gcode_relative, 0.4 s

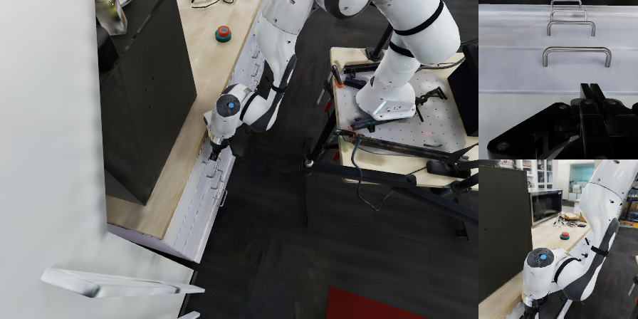R 612 231 -127, 19 -4 -98, 21 98 0, 0. Camera 479 715 798, 4 -45 -89, -100 -8 0

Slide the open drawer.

G91 G1 X0.4 Y0.0 Z-0.5
